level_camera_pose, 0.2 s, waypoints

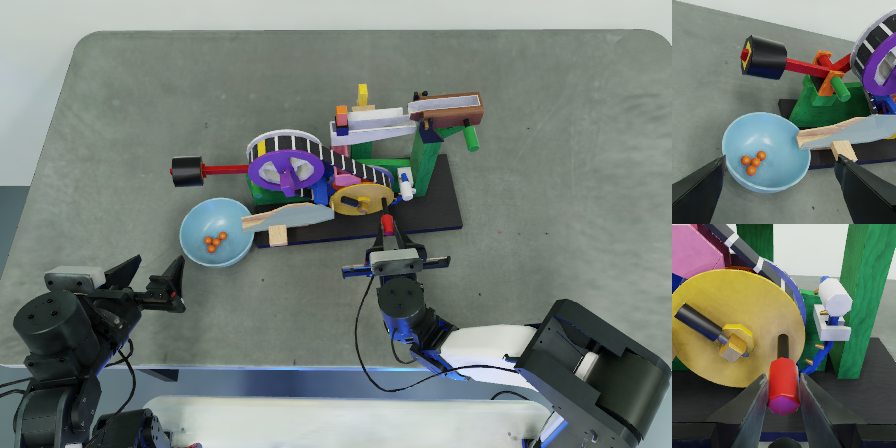R 79 749 344, -9 21 97, 100 1 9, 19. L -260 650 246, 26 44 86, 95 -29 -13, 69. Camera 851, -1 90 43, 100 1 0
R520687336491521597600501509019 L435662311526544586595471487069

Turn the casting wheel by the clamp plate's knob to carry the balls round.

R518693336490521597599500510000 L435662311526544586595471487070
